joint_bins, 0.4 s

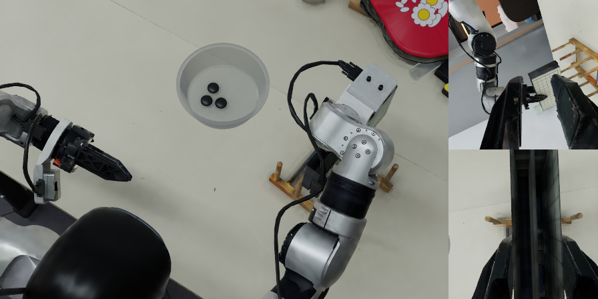R joints -93 -19 1 54 94 76 -82, 434 -104 191, 53 -7 -84, -13 -99 0, 31. L joints -44 119 -53 -17 61 -48 67, 176 136 220, 10 -96 -26, 35 28 -89, 24. Camera -19 -158 1076, 33 21 -92, 53 -85 0

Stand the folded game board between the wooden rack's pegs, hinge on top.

127 128 129 130 126 128 131 0 128 128 128 128 128 128 128 71
